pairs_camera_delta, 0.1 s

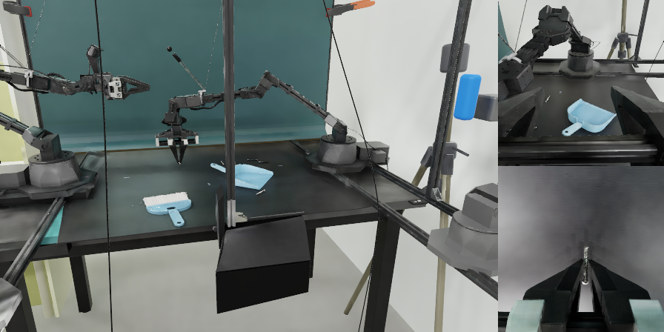R -257 -22 1322, 0 95 30, 97 -8 25, 3. L -307 -235 1067, 97 -7 23, 24 28 -93, 65. Camera 425, 0 -95 -32

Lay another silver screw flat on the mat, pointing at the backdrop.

R: position x=+0 y=+5 z=+2 rotation rx=+0.0 ry=+1.6 rz=+0.1 grip=-2 | L: position x=+0 y=+0 z=+0 rotation rx=+0.0 ry=+0.1 rz=+0.0
